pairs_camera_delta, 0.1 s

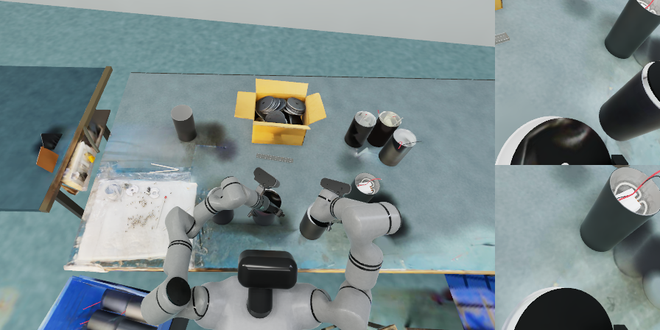R 344 213 1073, 38 32 87, 86 22 -46, 0. L 123 178 1090, 53 32 79, 64 47 -61, 0. Camera 1189, 2 -53 -85

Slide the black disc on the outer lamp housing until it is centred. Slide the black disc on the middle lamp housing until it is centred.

R: position x=-4 y=-2 z=+1 rotation rx=+0.0 ry=+0.0 rz=+0.1 | L: position x=-5 y=-5 z=+2 rotation rx=+0.0 ry=+0.0 rz=-0.2
